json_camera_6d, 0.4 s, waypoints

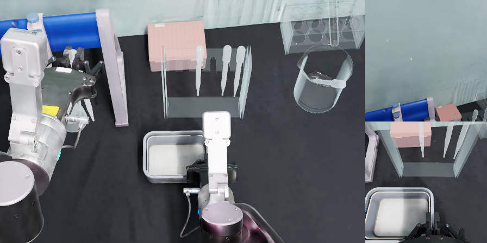R 49 69 1086, -2 -38 93, 100 -1 2, 5. L -150 -89 831, 14 -71 69, 99 13 -7, 8. Camera 1064, 0 -45 -89
{"right": {"position": [0.049, 0.069, 1.086], "rotation": [-0.004, -0.925, -0.379, 1.000, -0.011, 0.018], "gripper": 0.005}, "left": {"position": [-0.150, -0.089, 0.831], "rotation": [0.038, -0.689, -0.724, 0.989, 0.128, -0.069], "gripper": 0.008}}

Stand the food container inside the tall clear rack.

{"right": {"position": [0.093, 0.039, 1.101], "rotation": [0.001, -0.925, -0.379, 1.000, 0.000, 0.004], "gripper": 0.000}, "left": {"position": [-0.150, -0.089, 0.831], "rotation": [0.039, -0.689, -0.724, 0.989, 0.128, -0.069], "gripper": 0.005}}
